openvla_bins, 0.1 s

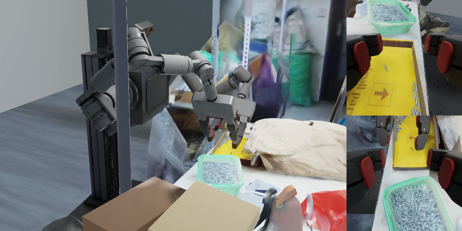R 221 85 1902, 22 55 80, 93 13 -35, 106. L 241 124 2005, -40 70 -59, -91 -21 36, 106. Base. Head 0 30. Camera 884, 0 -94 -34

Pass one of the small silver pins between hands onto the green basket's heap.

128 128 128 128 128 128 255 127 127 130 134 126 130 255 128 128 128 128 128
